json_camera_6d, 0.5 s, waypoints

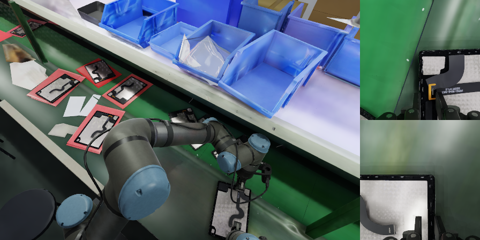R 204 475 834, 7 43 90, -29 87 -40, 18. L 266 305 963, -5 74 67, -27 63 -72, 22. Camera 975, 0 -62 -78
{"right": {"position": [0.204, 0.475, 0.834], "rotation": [0.956, 0.230, -0.181, -0.285, 0.871, -0.399], "gripper": 0.018}, "left": {"position": [0.266, 0.305, 0.963], "rotation": [0.961, 0.220, -0.170, -0.273, 0.632, -0.725], "gripper": 0.022}}

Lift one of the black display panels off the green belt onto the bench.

{"right": {"position": [0.202, 0.475, 0.834], "rotation": [0.955, 0.232, -0.182, -0.287, 0.875, -0.391], "gripper": 0.018}, "left": {"position": [0.264, 0.315, 0.962], "rotation": [0.959, 0.227, -0.172, -0.279, 0.625, -0.729], "gripper": 0.022}}
